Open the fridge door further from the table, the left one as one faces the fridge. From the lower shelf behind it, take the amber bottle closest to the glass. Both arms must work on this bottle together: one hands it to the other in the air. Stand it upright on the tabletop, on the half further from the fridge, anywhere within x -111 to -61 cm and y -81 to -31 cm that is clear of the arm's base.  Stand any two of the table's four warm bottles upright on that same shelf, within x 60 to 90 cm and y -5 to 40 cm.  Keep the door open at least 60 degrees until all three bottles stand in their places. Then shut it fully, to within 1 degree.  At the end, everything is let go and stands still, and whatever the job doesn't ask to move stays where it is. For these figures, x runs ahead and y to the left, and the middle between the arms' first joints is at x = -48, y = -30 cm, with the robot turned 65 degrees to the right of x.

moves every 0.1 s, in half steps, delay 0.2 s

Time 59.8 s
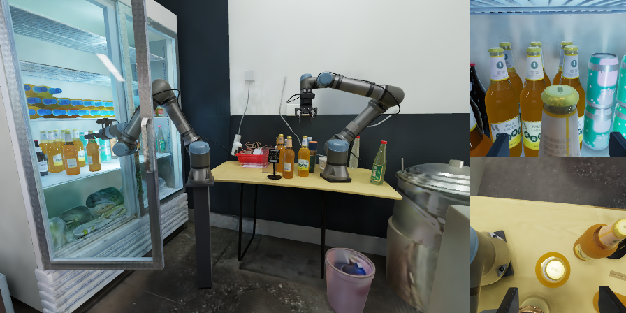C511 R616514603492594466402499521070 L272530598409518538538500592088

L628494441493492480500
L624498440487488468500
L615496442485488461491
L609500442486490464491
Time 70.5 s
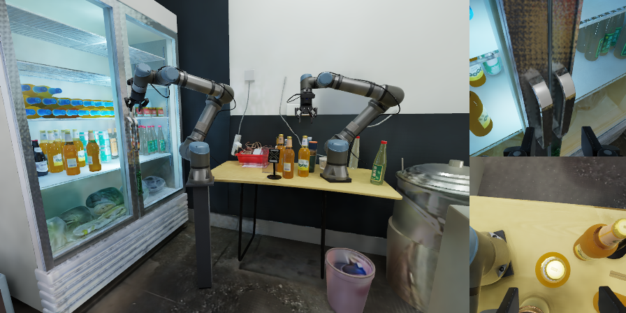C511 R616514603492594466402499521070 L344489599453565560579500562044

hold
hold
hold
hold
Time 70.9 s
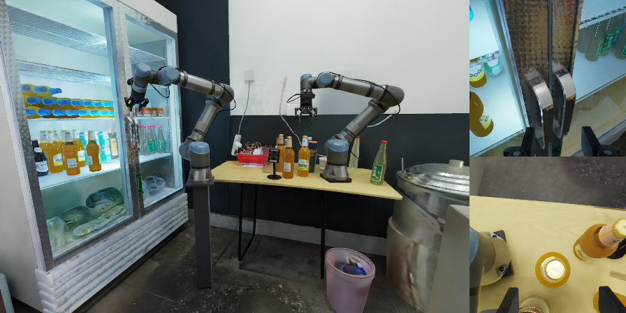C511 R616514603492594466402499521070 L343489599453565560579500562044

hold
hold
hold
hold
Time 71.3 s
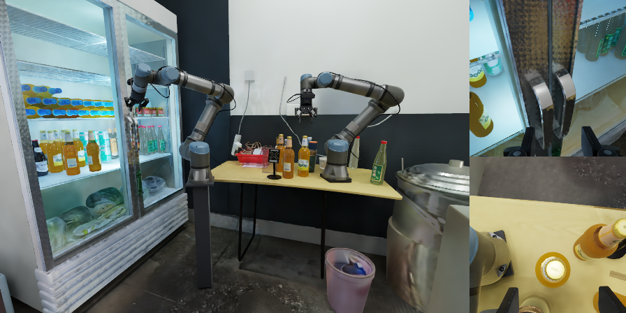C511 R616514603492594466402499521070 L343489599453565560579500562044

hold
hold
hold
hold
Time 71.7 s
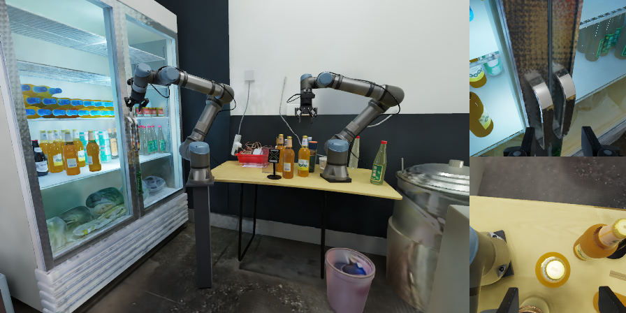C511 R616514603492594466402499521070 L343489599453565560579500562044

done
